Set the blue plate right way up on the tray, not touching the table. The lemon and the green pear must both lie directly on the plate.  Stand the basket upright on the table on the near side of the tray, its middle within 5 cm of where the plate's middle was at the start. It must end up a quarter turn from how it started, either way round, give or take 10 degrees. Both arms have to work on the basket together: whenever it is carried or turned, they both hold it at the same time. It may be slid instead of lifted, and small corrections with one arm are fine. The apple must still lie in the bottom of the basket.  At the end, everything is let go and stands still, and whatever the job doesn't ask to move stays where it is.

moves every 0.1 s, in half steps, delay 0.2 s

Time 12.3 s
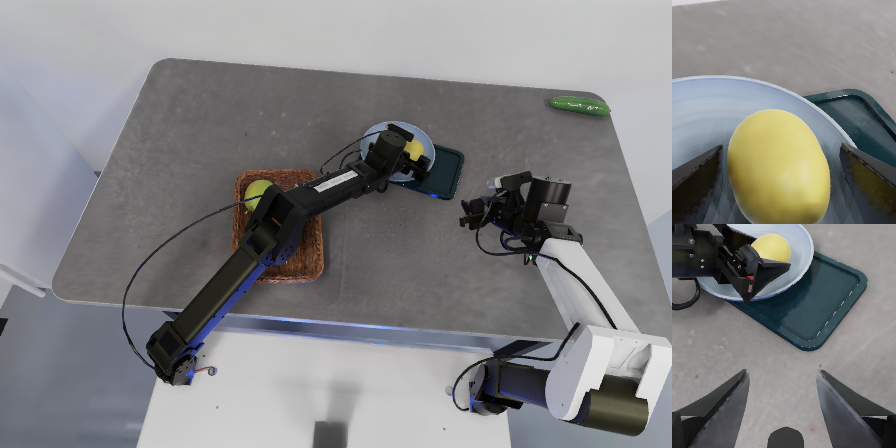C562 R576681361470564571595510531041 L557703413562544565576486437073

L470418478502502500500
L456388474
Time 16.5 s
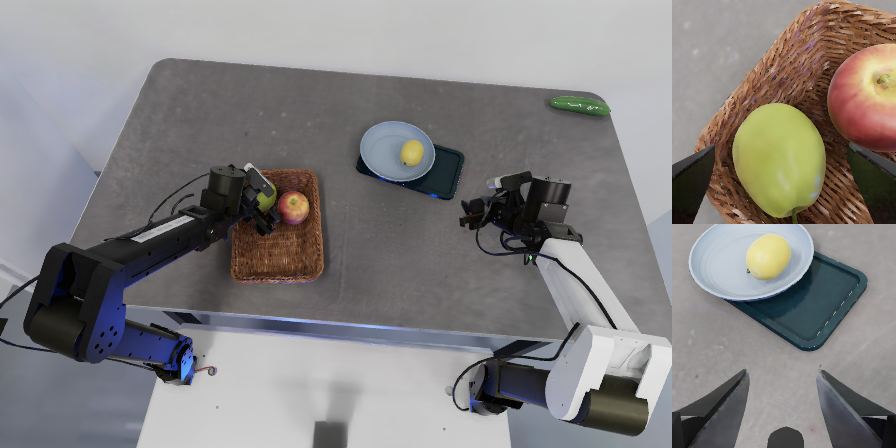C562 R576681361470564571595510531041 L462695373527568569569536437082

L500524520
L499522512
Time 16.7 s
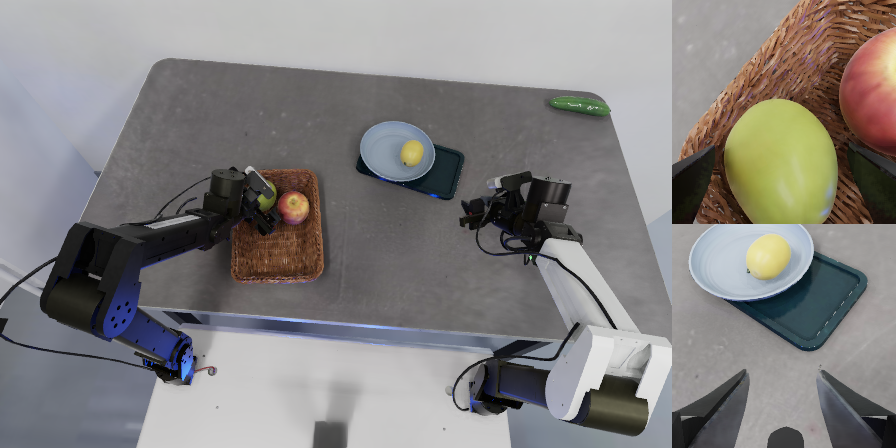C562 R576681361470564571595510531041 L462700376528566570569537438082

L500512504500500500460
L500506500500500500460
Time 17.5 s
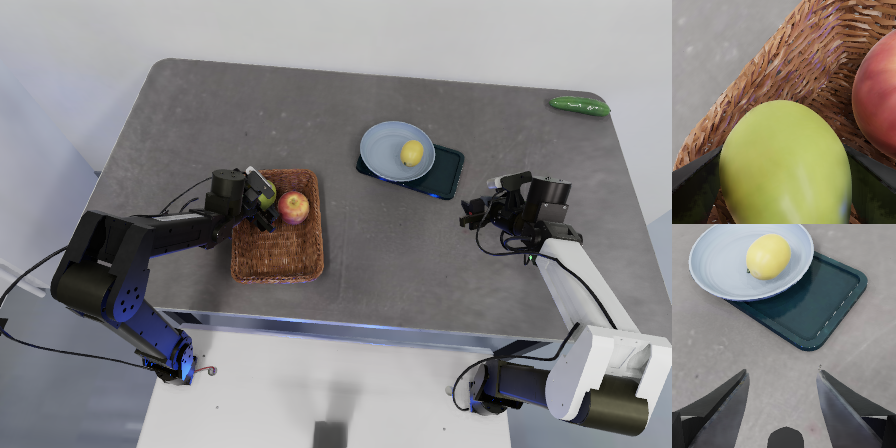C562 R576681361470564571595510531041 L462700378528565571569537438069

L497424492
L497448490
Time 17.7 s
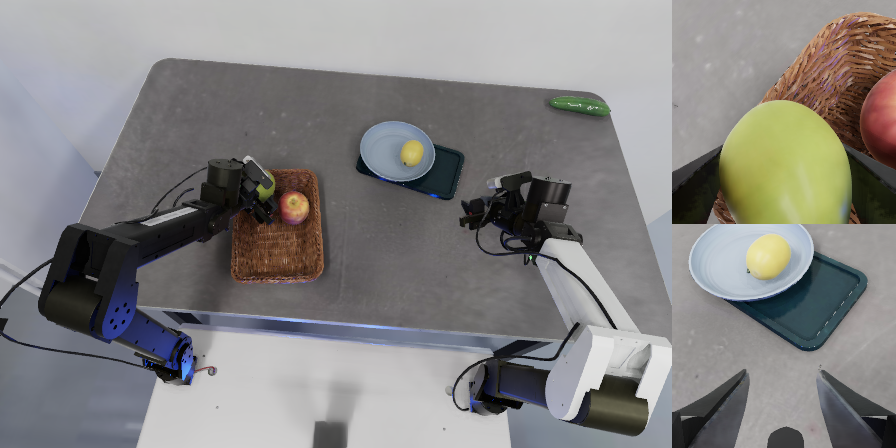C562 R576681361470564571595510531041 L462691379529564572569538439069

L497482490494500502490
L500498494
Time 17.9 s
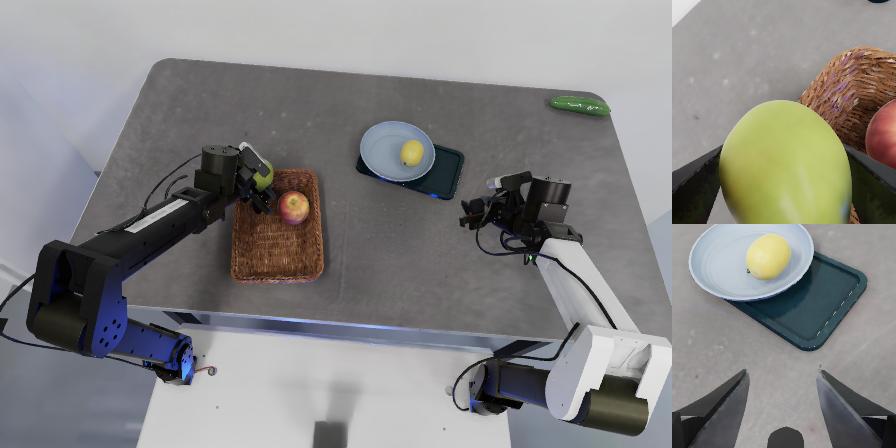C562 R576681361470564571595510531041 L462683379529564572569538439069

L500506496
L500504498
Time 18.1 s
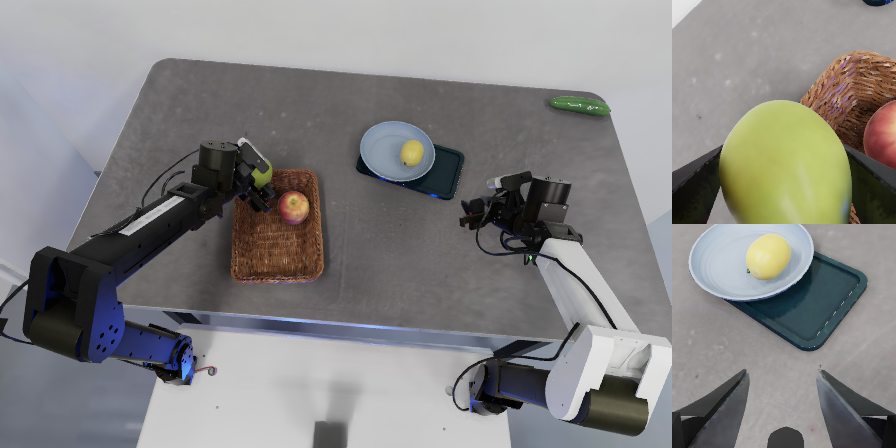C562 R576681361470564571595510531041 L462681378529564571569538438069

L500504498
L500504498
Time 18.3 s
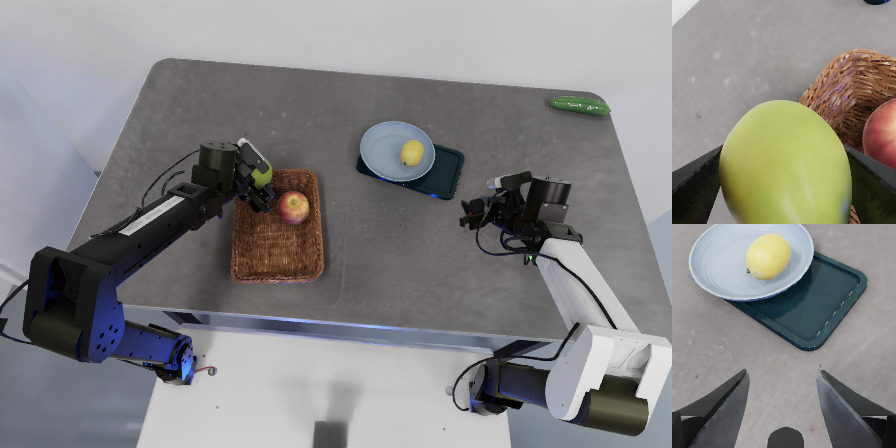C562 R576681361470564571595510531041 L462681378529565571569537438069

L500504498
L500504498
L500504498
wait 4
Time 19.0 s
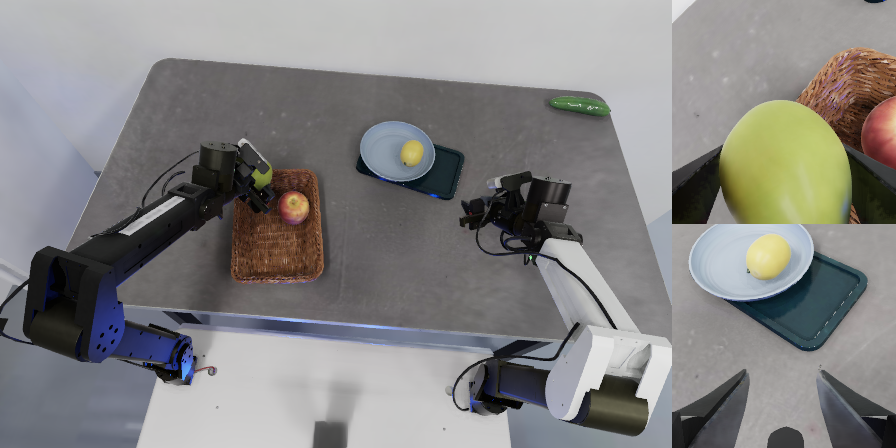C562 R576681361470564571595510531041 L462681378528565570569537438069

L525500510498500498490
L552498520498502494490
L587494533497506488490
L606492543497506486490
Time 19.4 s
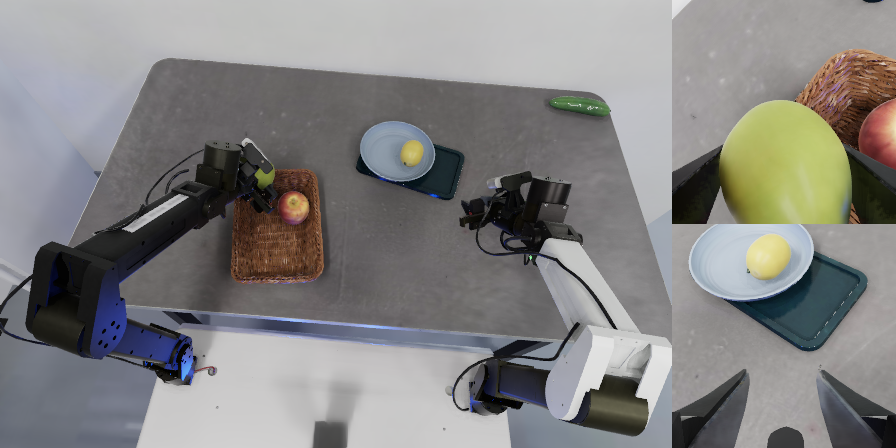C562 R576681361470564571595510531041 L465682379529566569568537437069

L621490550495506484490
L625490552495506482490
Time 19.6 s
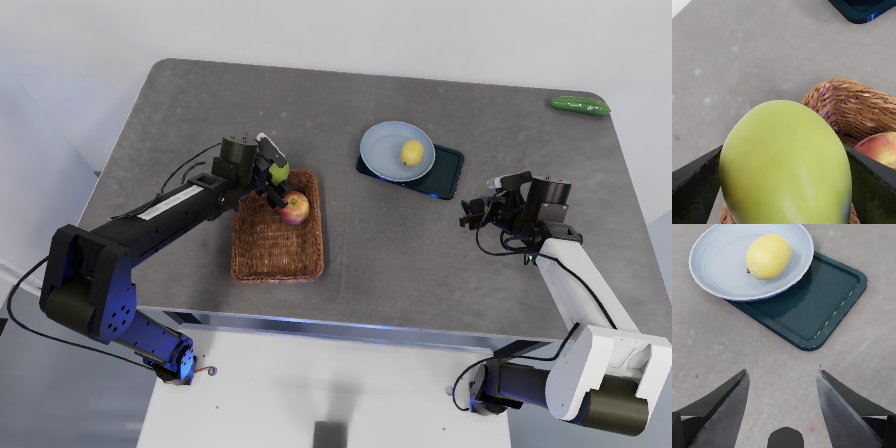C562 R576681361470564571595510531041 L474682382533566568567534434069

L627494552495506482490
L629498549493506483490
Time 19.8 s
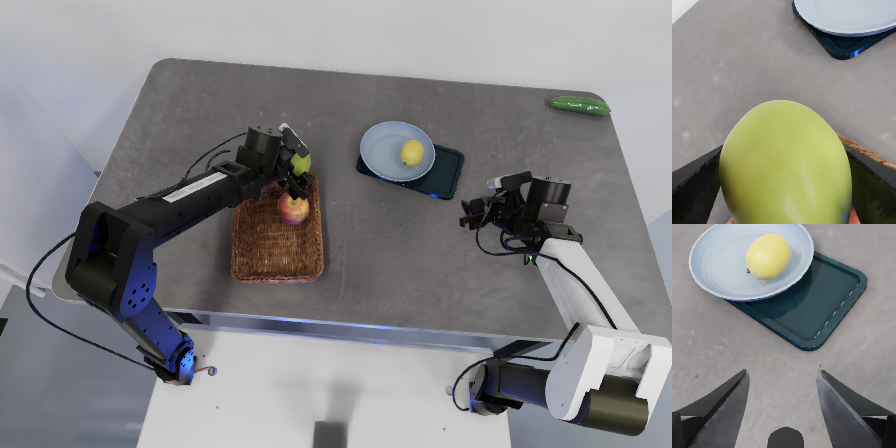C562 R576681361470564571595510531041 L486681387538565566567530432069

L630498547491508483490
L630496545491508483490
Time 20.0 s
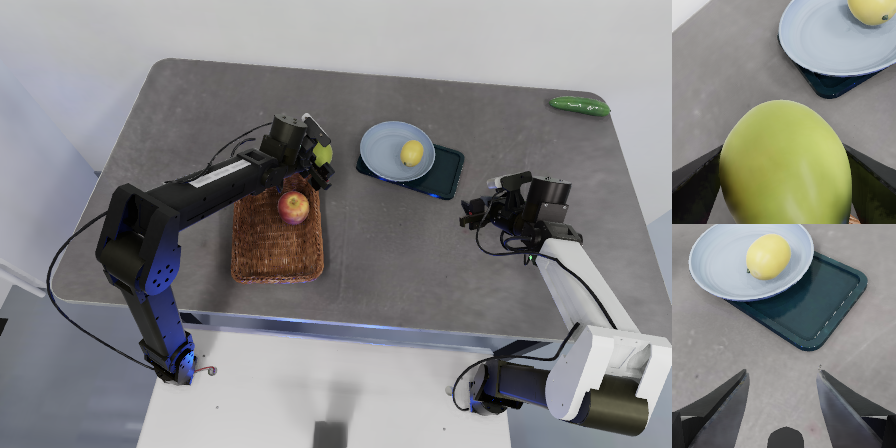C562 R576681361470564571595510531041 L495681391541564564567527430069

L626508548491508485490
L624518548491508487490
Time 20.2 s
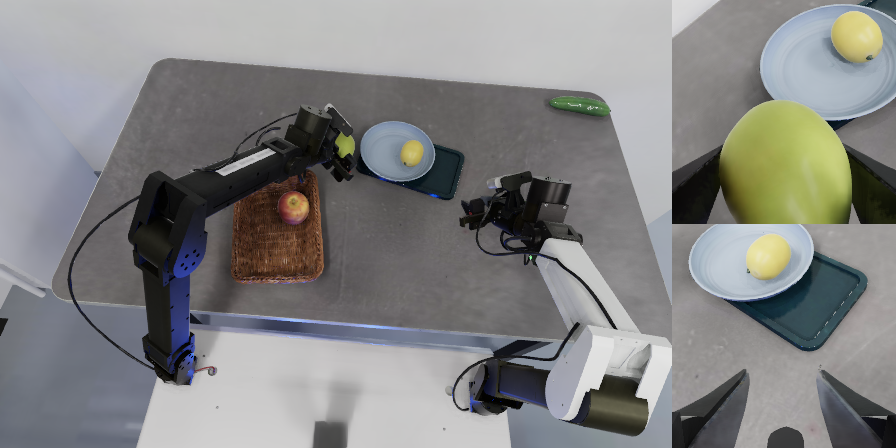C562 R576681361470564571595510531041 L511680398548563561566521428069

L598558546491506489490
L576590544493504493490
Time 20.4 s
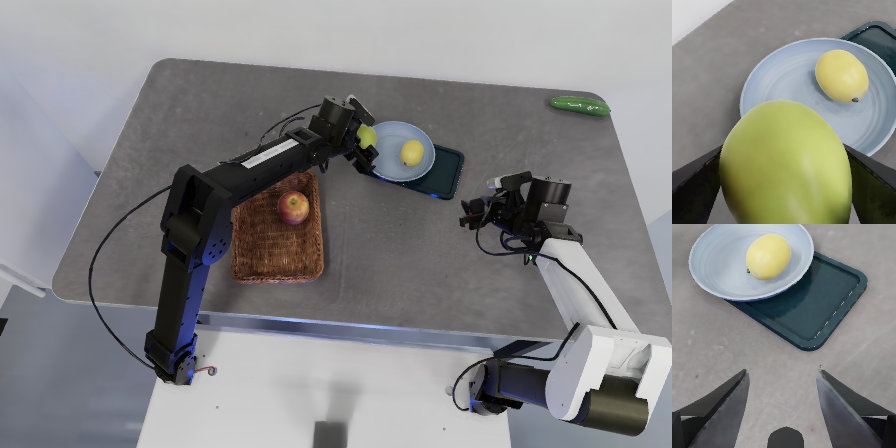C562 R576681361470564571595510531041 L524680403552562559565517425069

L543594537496502496490
L524578528
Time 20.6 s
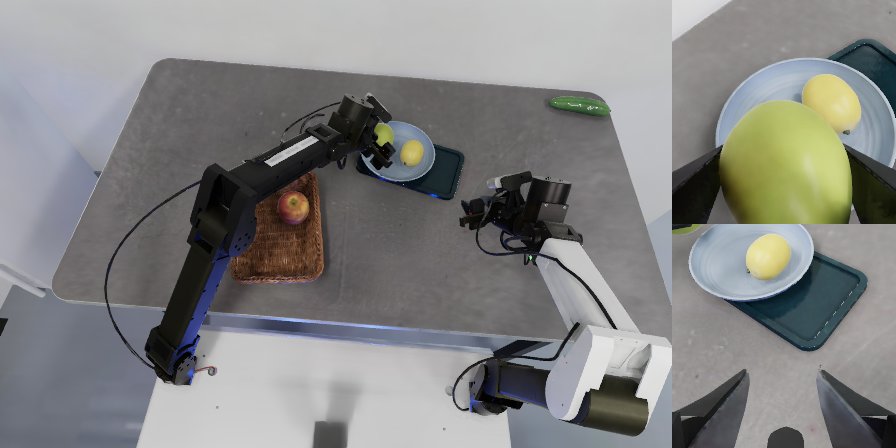C562 R576681361470564571595510531041 L533686407555561557563513424069

L516542521
L512528519
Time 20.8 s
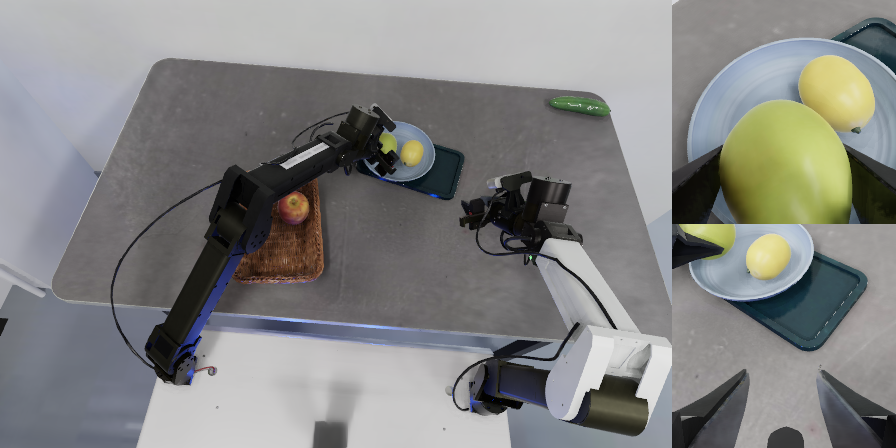C562 R576681361470564571595510531041 L536697410555563555563512423069

L507520513
L505516510
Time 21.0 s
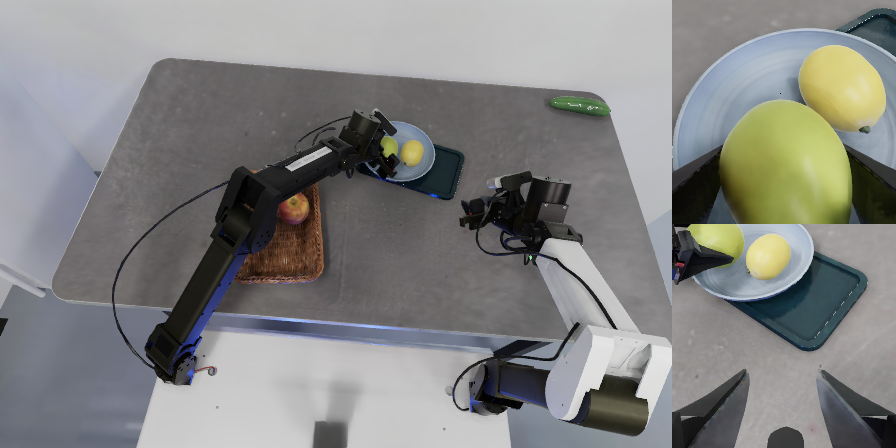C562 R576681361470564571595510531041 L538701411555562555563512423069

L503510508500500498515
L502508506500500498515
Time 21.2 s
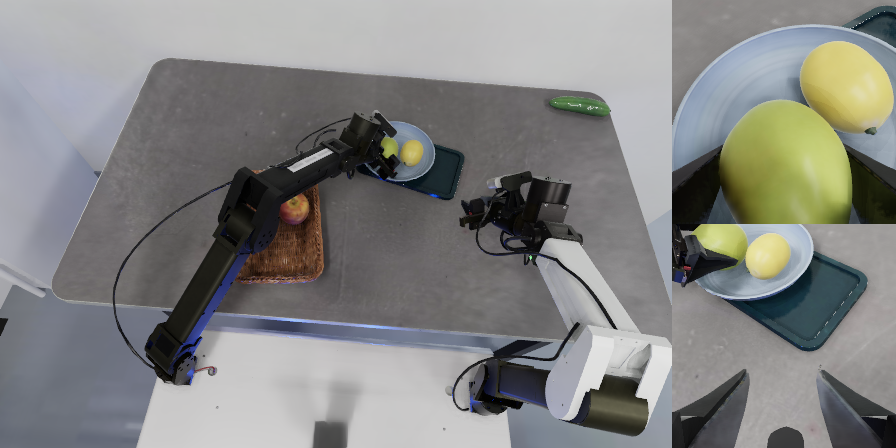C562 R576681361470564571595510531041 L538702412556562555563512423069

L500506502498500498512
L500506502
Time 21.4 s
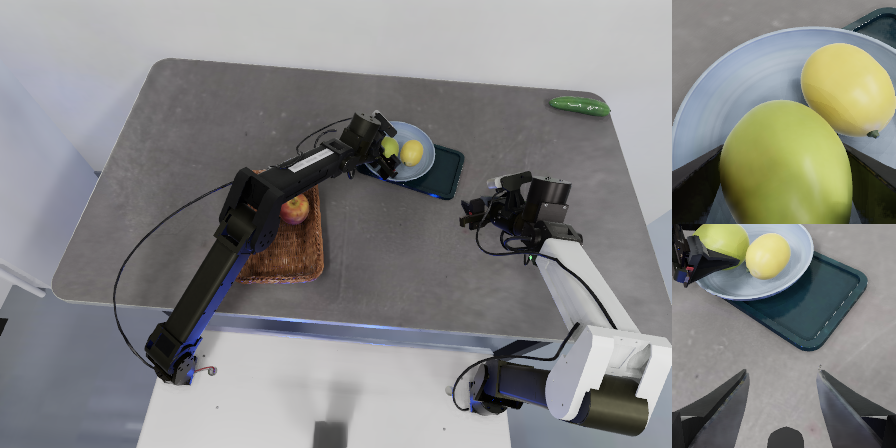C562 R576681361470564571595510531041 L538702413556561556563512423076

L496484494
L489460487
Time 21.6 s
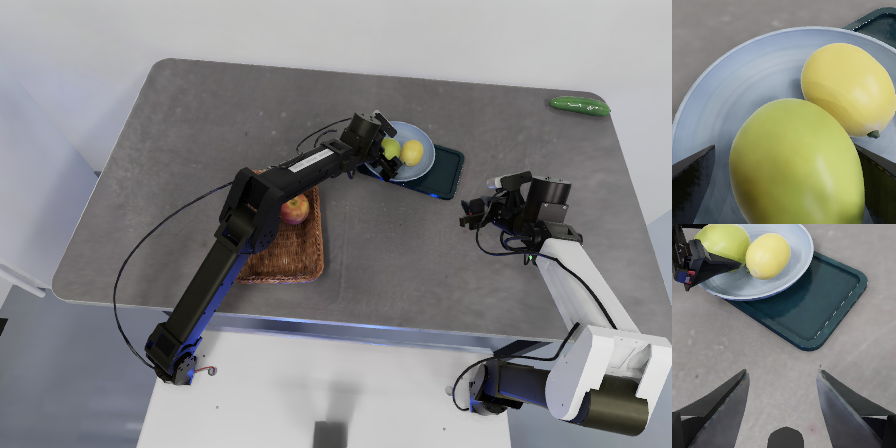C562 R576681361470564571595510531041 L538702413556561556563512423082

L480420472
L473392460500498496500
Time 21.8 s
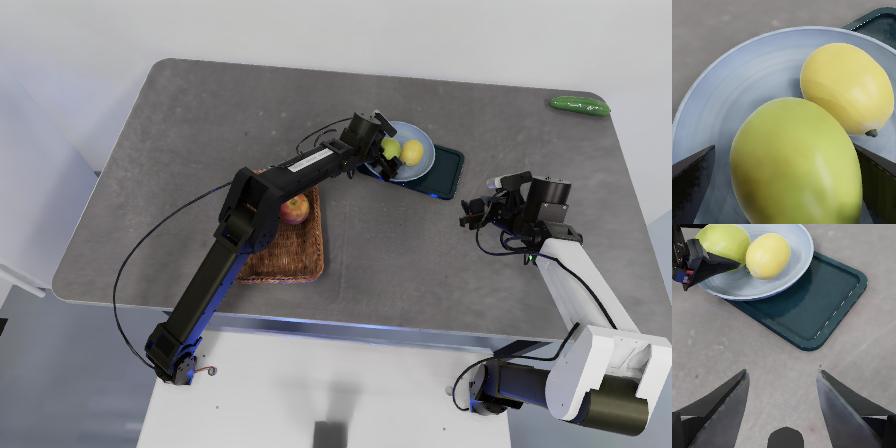C562 R576681361470564571595510531041 L538701412556562555563512423082

R480500506496500500500 L445408436495488492500
R459500511492502503500 L423436418491478489500
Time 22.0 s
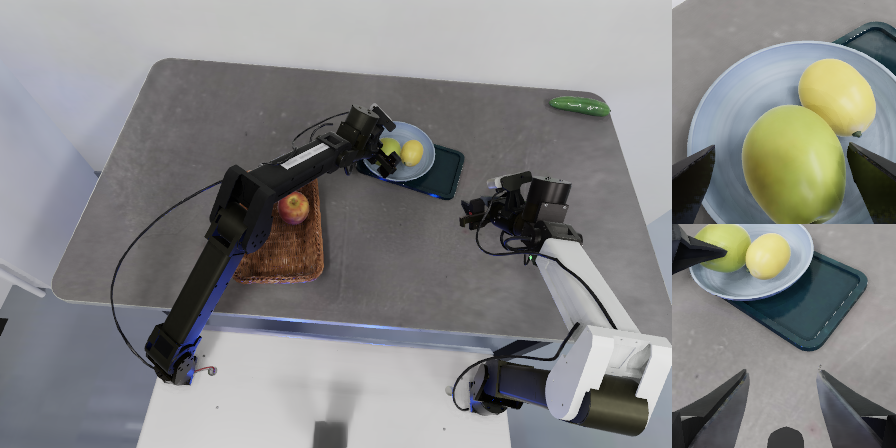C562 R576681361470564571595510531041 L536692409556561556563512423082

R435502517486504503500 L406474411489470487500
R425504520482508505500 L398490412491466483500
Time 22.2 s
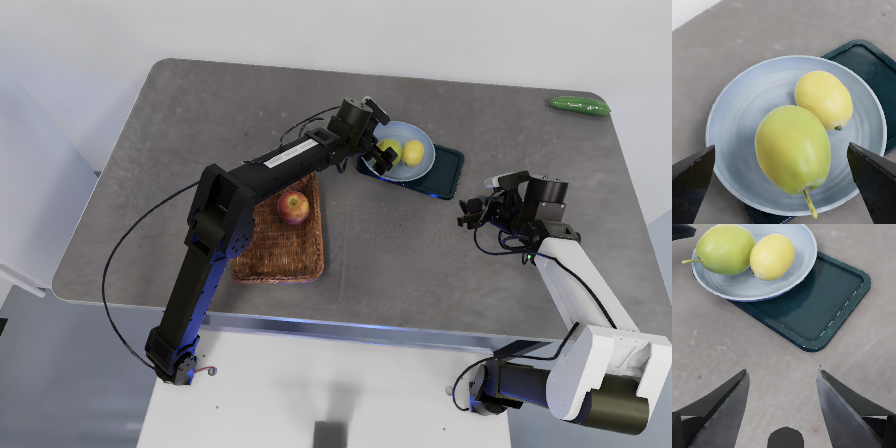C562 R574681362470565570594510531041 L530683402555561556566509425082

R411506521480508506500 L396498412490464481460
R406506524479510508500 L397496414490462479460
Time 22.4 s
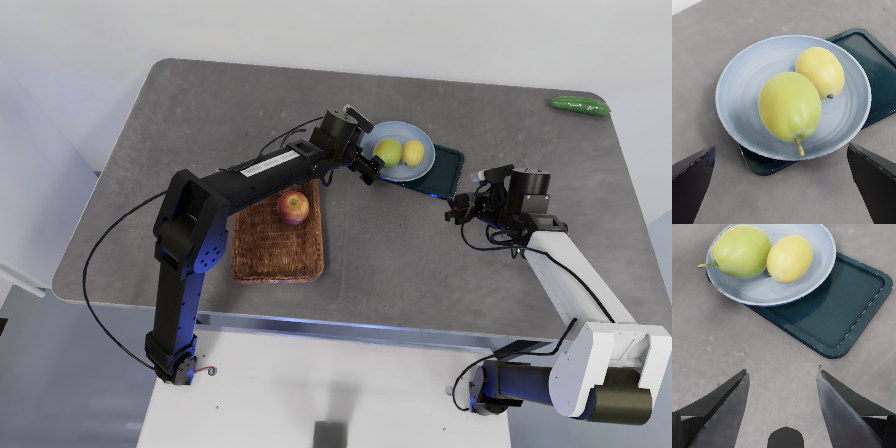C562 R566681364469567567594513531041 L520681392552562559573504432082

R402506524477512508500 L397494414490462479473
R402508524476512506500 L396496412490462481492
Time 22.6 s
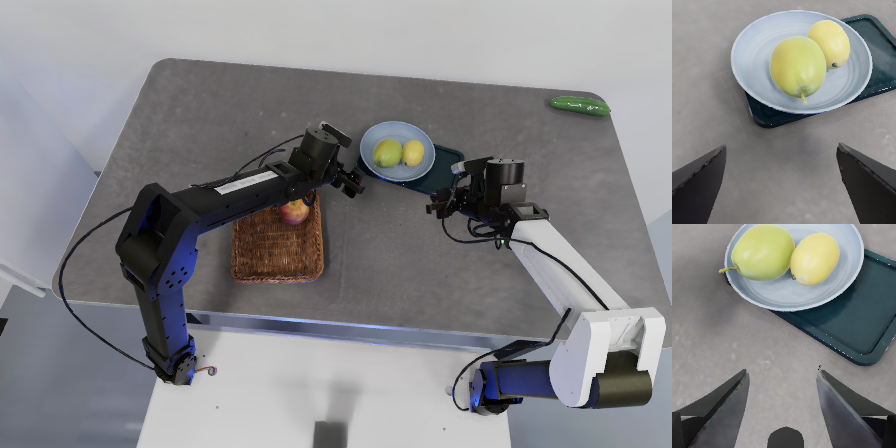C562 R557681366468570563594517529041 L509682383548562562580498440059

R402508524476510506500 L394498412490462481500
R402508524476510506500 L394500412490462481500
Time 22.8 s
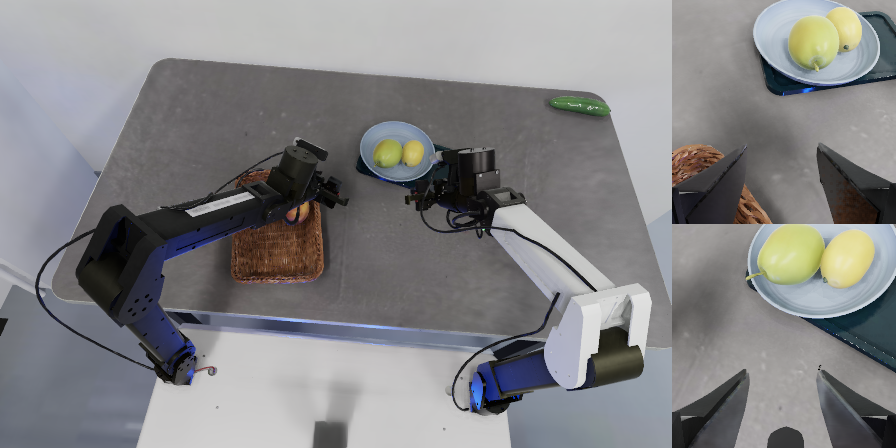C562 R546682368467574559594521527041 L499681374544561565586491450043

R402508522476512506500 L394502410489462483500
R402510522476510506500 L392504407489462483500
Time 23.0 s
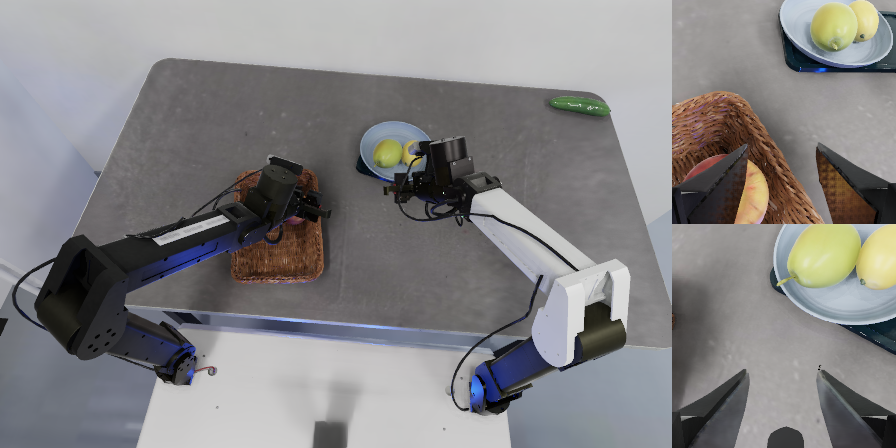C562 R536682371466577554594525524041 L489681365540561568590485460042

R402512522476510506500 L390508405487462483500
R402512522476510504500 L388510405487462485500
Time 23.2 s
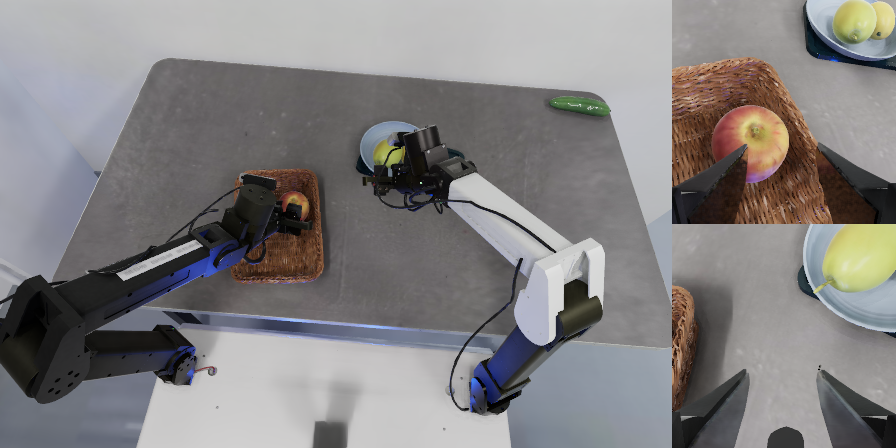C562 R525682374464579549593529520041 L479680356536561571593478471042

R409512518478510504500 L390512407485464485500
R421512515478508502500 L390512407485464487500
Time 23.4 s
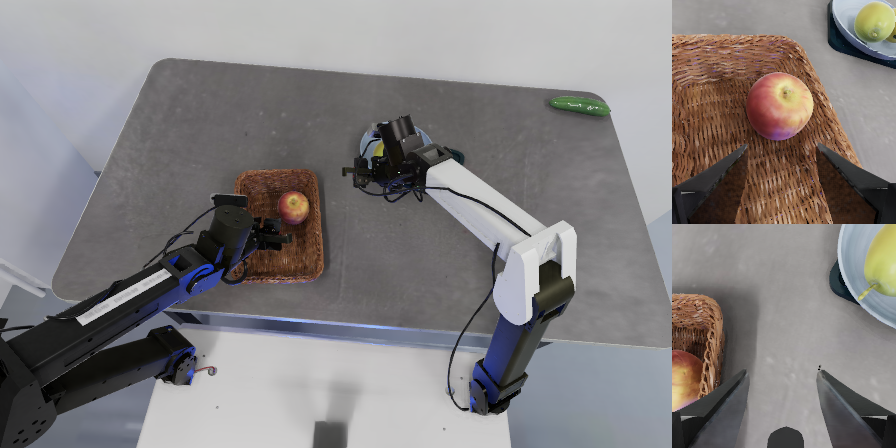C562 R515682376463582544593533517041 L469680346532561573594472482042

R441512513482508501500 L409514421485470489500
R452512508484506499500 L426516436487476493500
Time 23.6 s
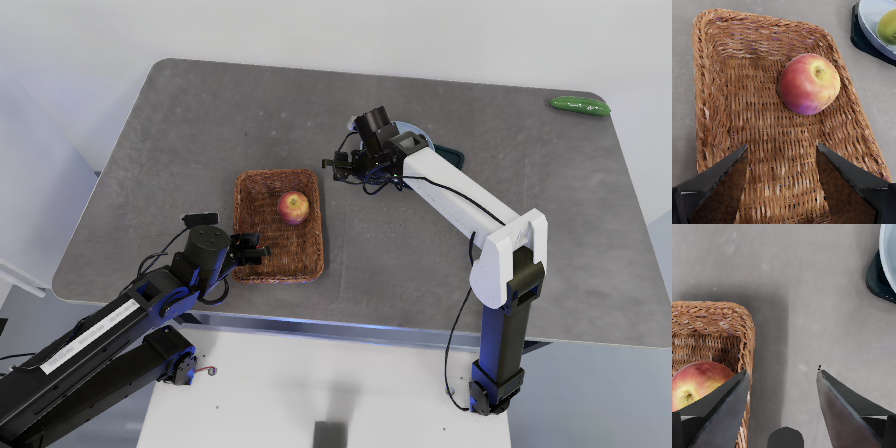C562 R505682378462583540592536513041 L458680338527561574594466493042

R476512502490504499500 L459512463492486497500
R494512497494502499500 L483506485496494500500
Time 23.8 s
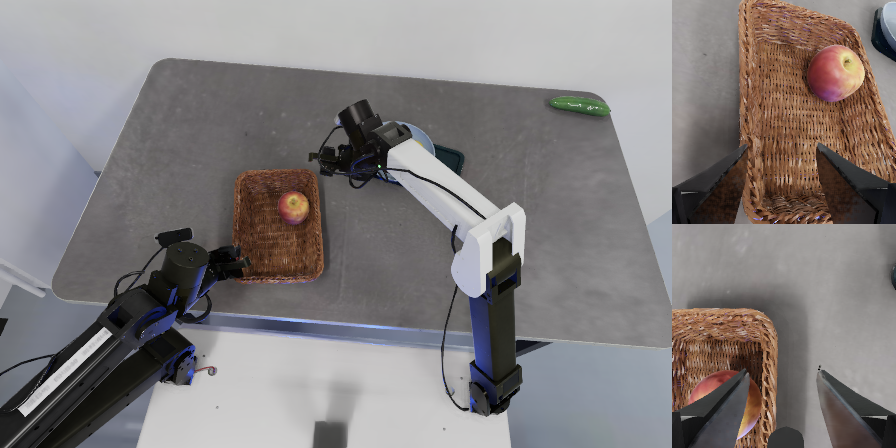C562 R499682380461585537592538510041 L450681331523563574593463503042

R504510498 L494502499
R504510500 L496498500
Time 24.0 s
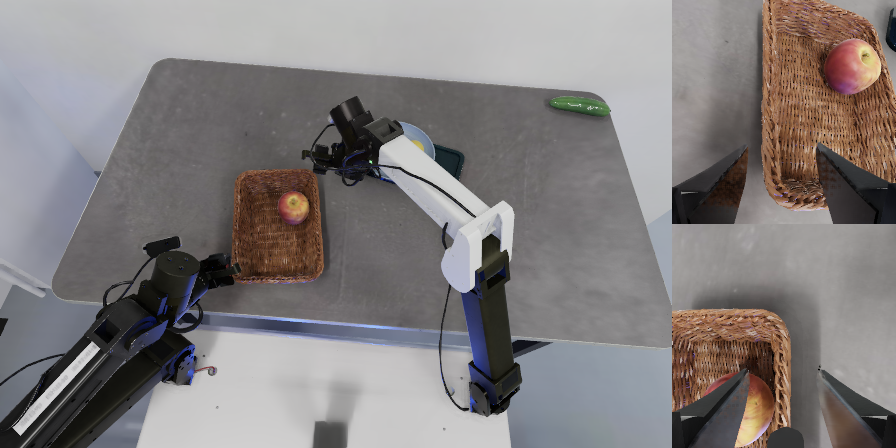C562 R497682380461585535592538508041 L447682328521565573592462507042

R504508500 L496498500
R504508502 L496498500
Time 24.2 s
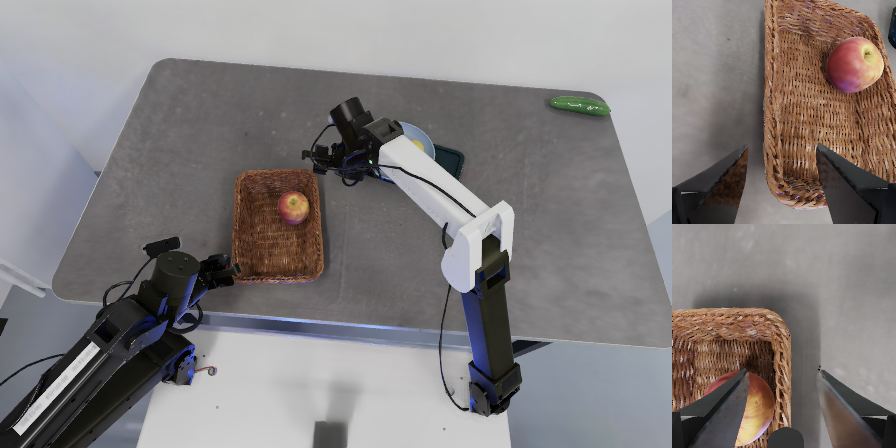C562 R497682380461585535592538508041 L447682328521565573592462508042

R504508502 L496498500
R504508500
R504508500
R502508500
R502506500
R502506500
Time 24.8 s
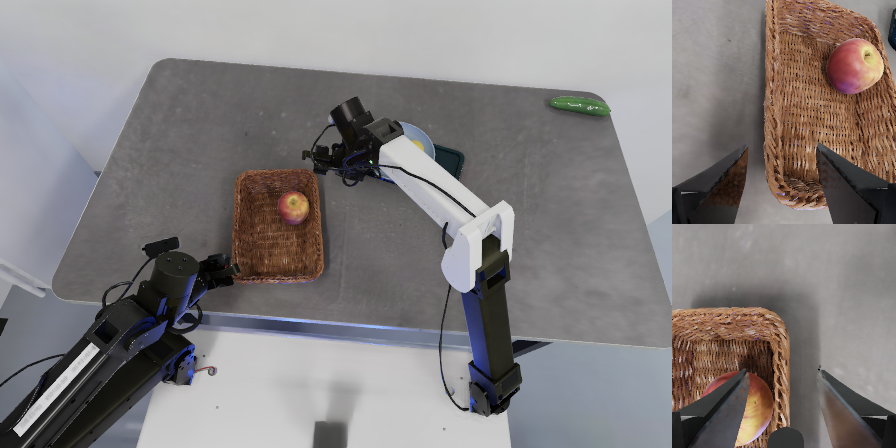C562 R497683380461586534592538508041 L447682328521565573592462508042

R502506500
R502506500
R502506500
R502506502
R502506502
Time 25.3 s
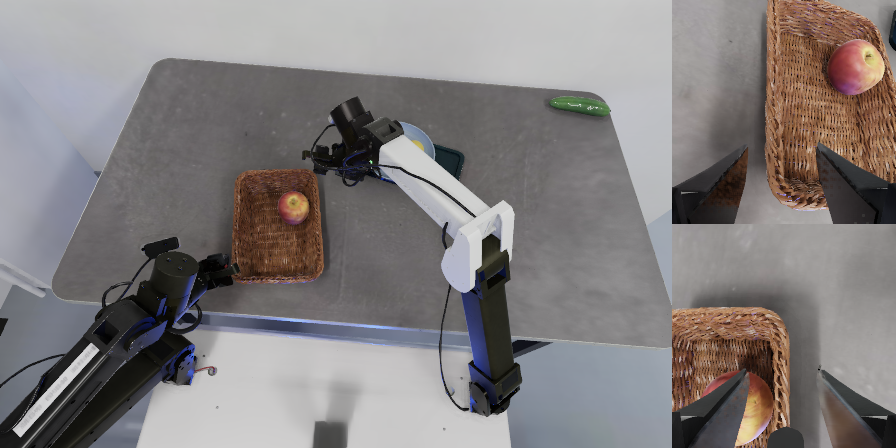C562 R497683380461586534592538508041 L447682328520565573592462508042

R502504500
hold
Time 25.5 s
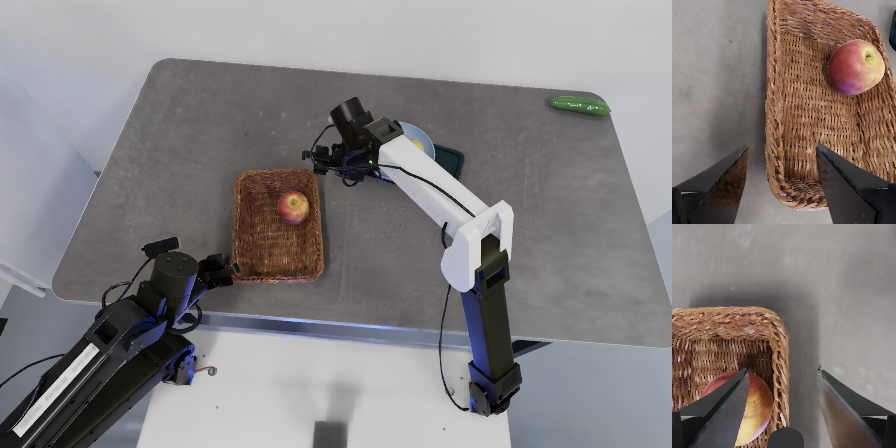C562 R497683380462586534592538508041 L447682328520565573592462508042

hold
R492522503 L503518508
R482542505 L505536516
R467568511502502498500 L516558527500504498500
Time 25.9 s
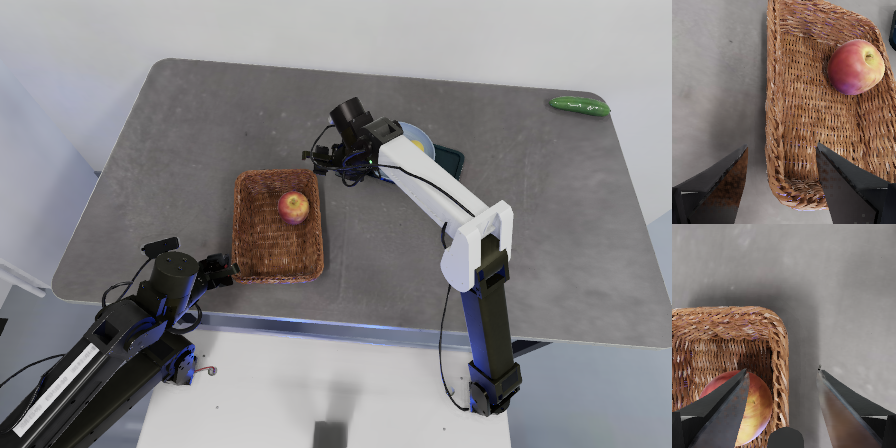C562 R497684380462586534592538507041 L446683328520565573592462509042

R461584513 L525568534502506496500
R465576515 L529556530504506496500
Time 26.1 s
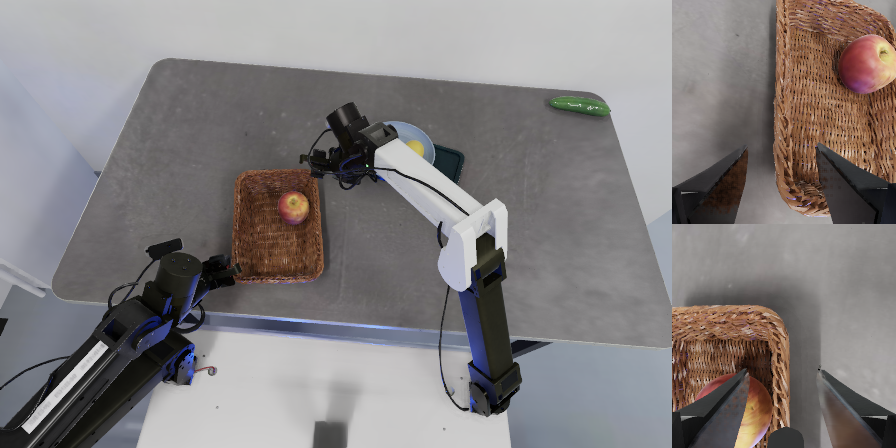C562 R495688380462586534592538507041 L446688330518566573592463510042

R475558514 L528536526506504496500
R485536513 L522520520506504498500
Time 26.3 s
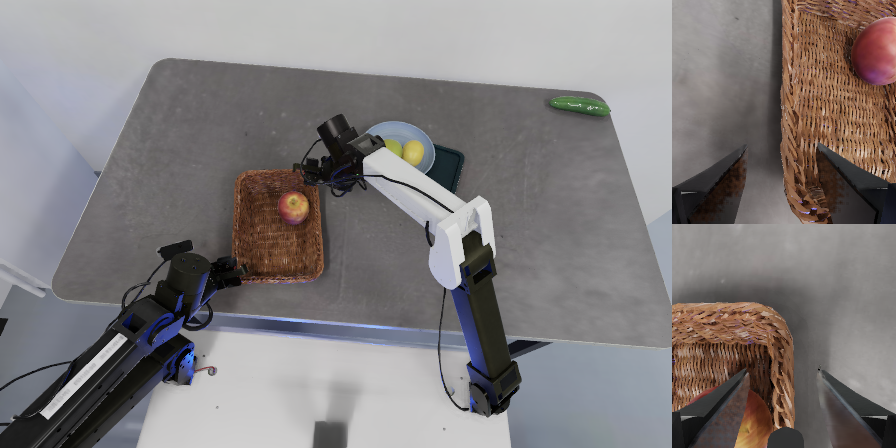C562 R492695381462586534592537507041 L447694331519567572592463510042

R491526509 L513514515
R496514504500502500460 L509504509504500498460
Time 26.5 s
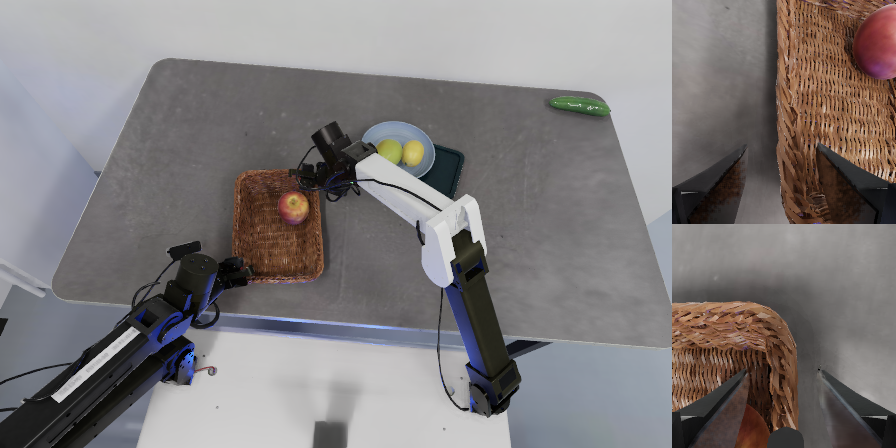C562 R489701382462586534592537507041 L450700334520567572592463508042

R498508502500502500460 L506498505504500498460
R500504502500502500473 L504496504502500498473
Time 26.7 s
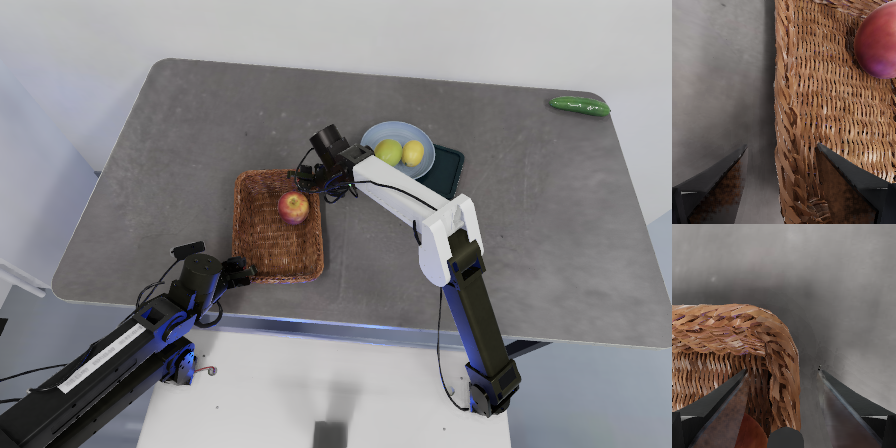C562 R488703382462586534592538507034 L451701335521566572592463508035

R500504502502502498483 L508498499502506502482
R502504502502500498483 L510498499502508502483
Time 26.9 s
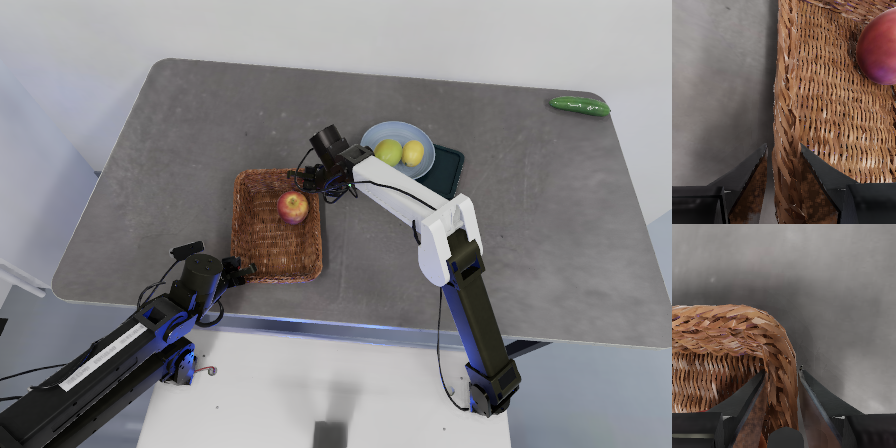C562 R488704383462586534592538506018 L450701335519565573592461511018

R502504502502500498483 L510498499502508502483
R502492502 L510486499500508502490
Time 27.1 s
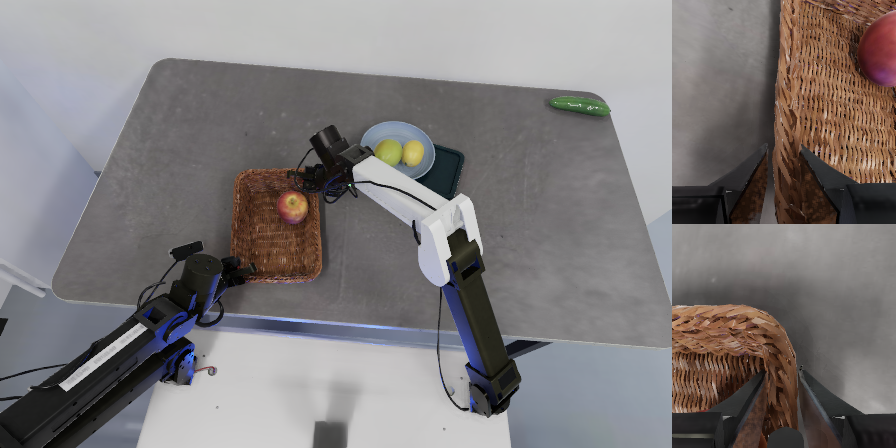C562 R488704383462586534592539506018 L450701335519565574591461511017

R502478502 L510472499500510502490
R504466504 L512460501502510500490
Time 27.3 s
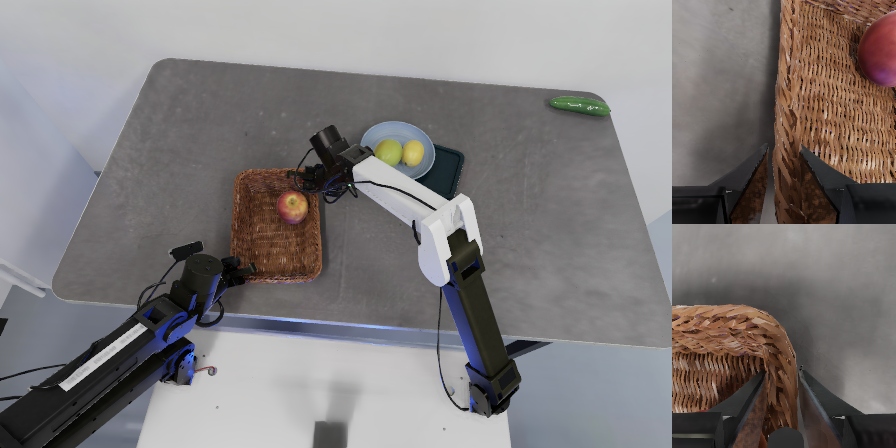C562 R488704383462586534592539506018 L450701335518565574591461512017

R506458505 L516450503504512498490
R508472505 L518462502504512498490
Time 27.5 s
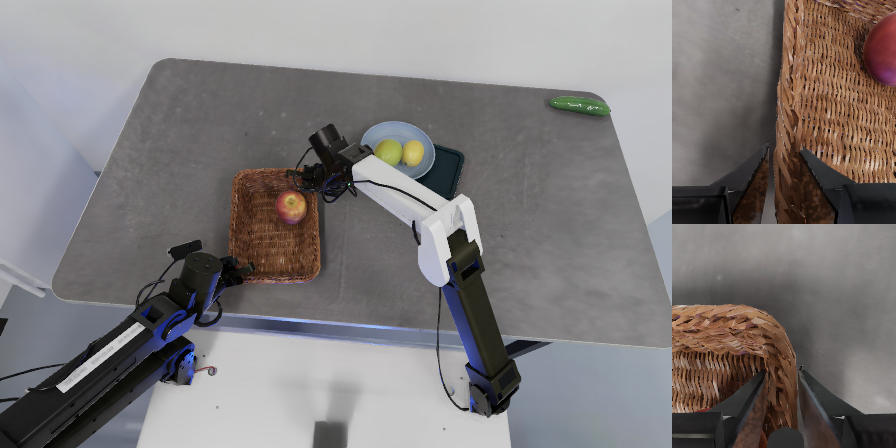C562 R487702382461586533592539506018 L449699335516567573592463513016

R508488505 L520478500504512500490
R508498505501502494490 L520486500504514500490
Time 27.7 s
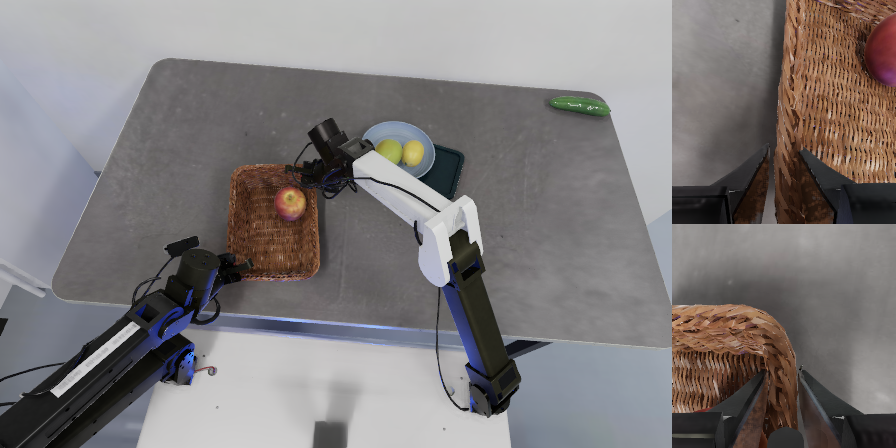C562 R487698382461586533592540506018 L449696335516567573592463514015

R508498505504502496490 L520486502506514498490
R509502507504502496490 L520486502504514498490
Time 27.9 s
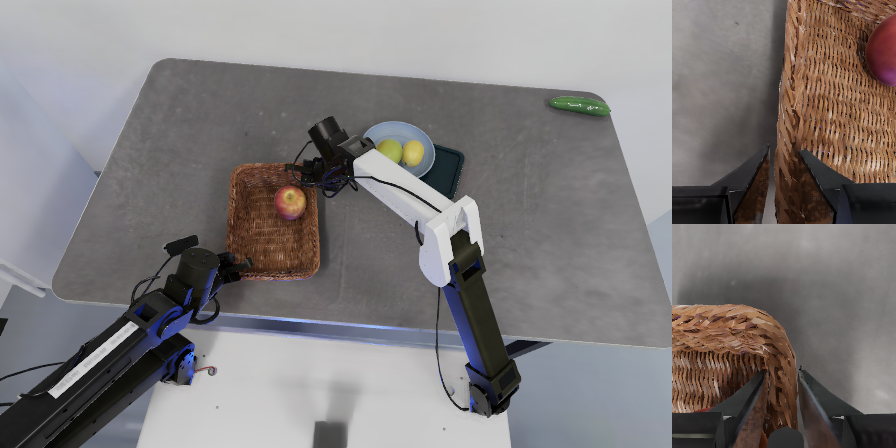C562 R487697382461586533592540506018 L449696335516567573592463514015

R509504507504502496490 L522486502504514498490
R509500509504500496490 L522486504506514498490
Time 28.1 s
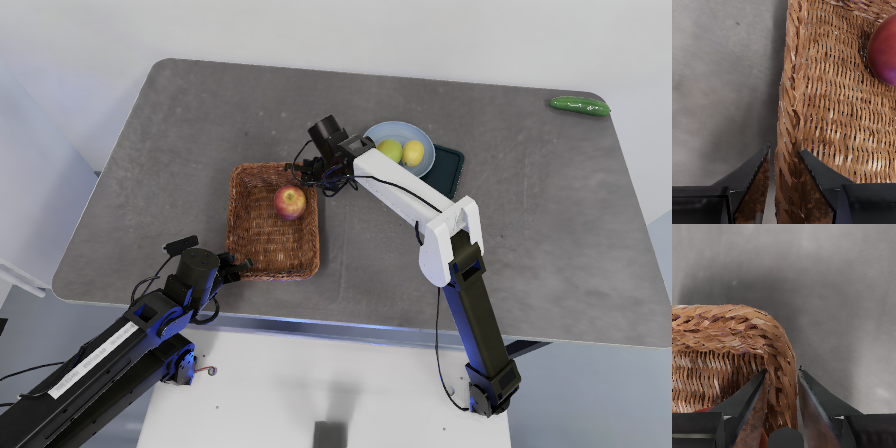C562 R487697382461586533592540506018 L448696335516567573592463514015

R509500509506500496490 L522484504506512498490
R507502507504500496490 L522484504506512498490
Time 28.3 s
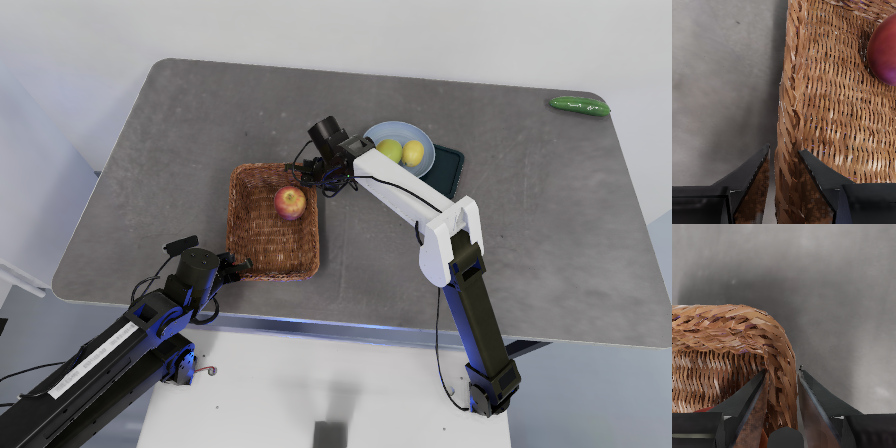C562 R487697382461586533592540505017 L448696335516567573592463514015

R509502509504500496490 L520486504506514498490
R509500509503502494490 L520486504506514498490
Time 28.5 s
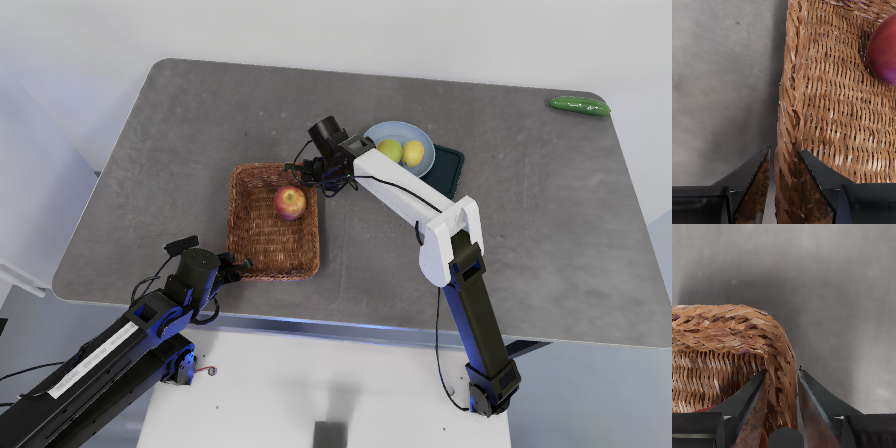C562 R487697382461586533592540506017 L448696335516567573592463514015

R509502507503502494490 L522486504504514498490
R509504507505502494490 L522486502504514498490
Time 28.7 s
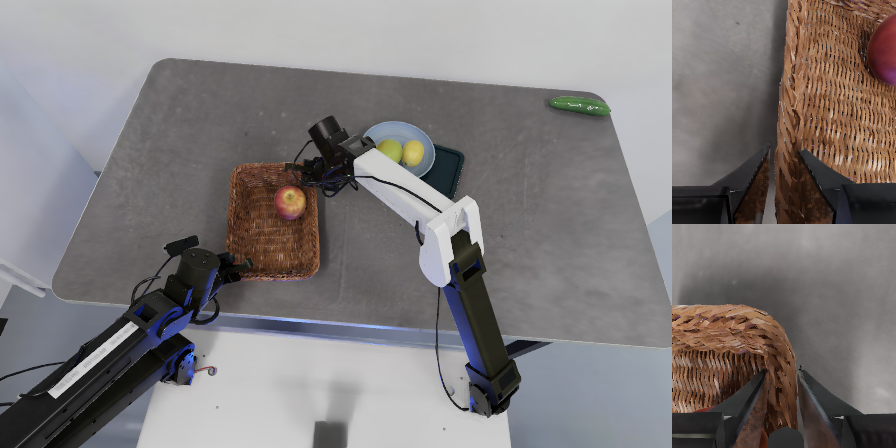C562 R487697382461586533592540506017 L448696335516567573592463514015

R509504507506500496490 L520486502504514498490
R509504507506500496490 L520486502504512498490
